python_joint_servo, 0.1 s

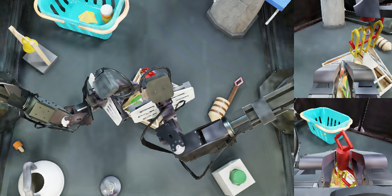R joints 26 18 8 -69 86 111, 7 -25 206, 89 31 -34, 36 -93 9, 18. L joints -17 11 41 108 48 -141, 20 15 108, 51 -78 -36, -84 -55 2, 0. Camera -242 -14 848, 29 0 -96, 0 -100 0
right.servo_j([0.445, 0.307, 0.134, -1.212, 1.499, 1.932])
right.gripper.move(0.018)
left.servo_j([-0.293, 0.195, 0.710, 1.878, 0.846, -2.462])
left.gripper.move(0.000)

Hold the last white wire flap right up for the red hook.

right.gripper.move(0.000)
left.servo_j([-0.292, 0.215, 0.691, 1.889, 0.852, -2.451])
